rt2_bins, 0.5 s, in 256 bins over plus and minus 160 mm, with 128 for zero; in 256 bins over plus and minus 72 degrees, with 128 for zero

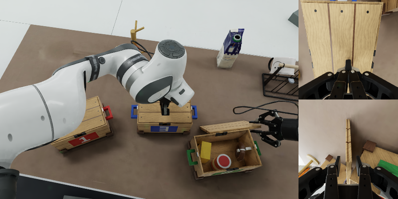R 490 -348 104, 24 61 -76, -84 -27 -48, 34. L 487 12 141, -2 0 -100, -98 -19 2, 0. Camera 147 0 880, 44 9 -89, 19 -98 -1

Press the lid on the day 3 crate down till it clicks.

0 128 128 128 128 128 128 156 127 128 126 128 128 129 254
